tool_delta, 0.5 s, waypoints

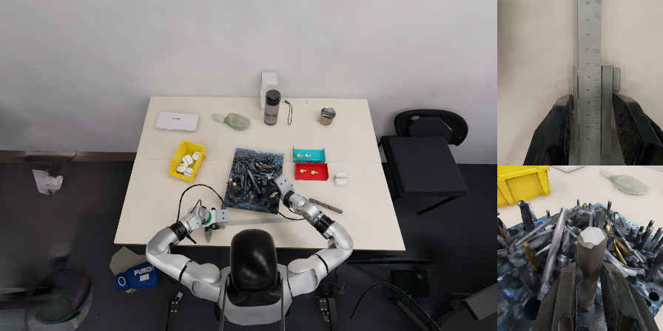R 77 947 408, -62 35 70, 75 1 66, 16. L -136 1063 263, 37 93 2, 5 0 -100, 29. Camera 1076, -1 89 45, 100 1 0

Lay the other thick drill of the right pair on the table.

R571500467500499500484 L500500500500500500471
